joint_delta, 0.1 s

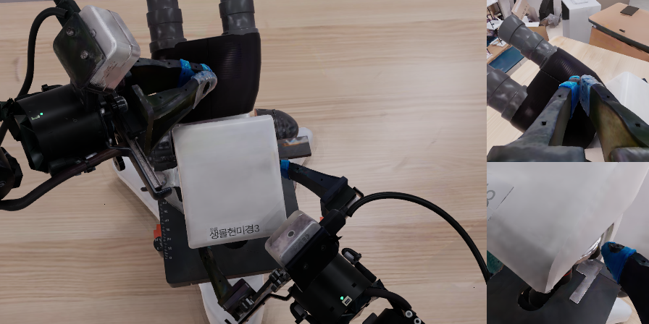R joints -24 27 -28 112 -3 2 12, 236 3 237, 76 65 -2, 64 -74 18, 85. L joints 60 -120 -37 120 -83 -7 -20, 294 22 354, 45 -87 -20, -89 -46 -1, 0. Camera -4 11 802, 44 -3 -90, -7 -100 0

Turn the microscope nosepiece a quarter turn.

R557573524498541599500501 L503497509498499508515500
